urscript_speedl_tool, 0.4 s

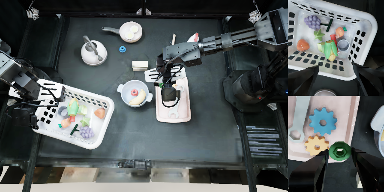R 83 714 319, 2 100 -1, -99 1 -10, 33. L -311 597 210, 0 100 0, -100 0 4, 62. Camera 784, 0 94 35, 100 0 0

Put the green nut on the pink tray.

speedl(in_tool([0.107, -0.009, 0.013, 0.00, -0.01, -0.42]), a=5) # right
rq_move(255) # right
speedl(in_tool([0.000, 0.000, 0.000, 0.00, 0.00, 0.00]), a=5) # left
rq_move(1) # left
